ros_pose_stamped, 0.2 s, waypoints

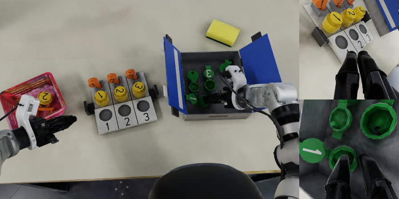R 365 -141 27, 33 57 -75, 25 -82 -52, 16. L 287 246 118, 52 -71 -48, -41 -70 58, 0. Camera 76 54 682, 41 -2 -91, -4 -100 0
right_pose: {position: {x: 0.3654, y: -0.1408, z: 0.0271}, orientation: {x: -0.932, y: -0.071, z: -0.200, w: 0.293}}
right_gripper: {position: 0.0161}
left_pose: {position: {x: 0.2866, y: 0.2464, z: 0.1180}, orientation: {x: 0.855, y: -0.091, z: 0.343, w: 0.377}}
left_gripper: {position: 0.0000}

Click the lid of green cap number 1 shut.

right_pose: {position: {x: 0.3644, y: -0.1426, z: 0.0244}, orientation: {x: -0.933, y: -0.070, z: -0.200, w: 0.292}}
right_gripper: {position: 0.0000}
left_pose: {position: {x: 0.2866, y: 0.2464, z: 0.1180}, orientation: {x: 0.856, y: -0.091, z: 0.343, w: 0.377}}
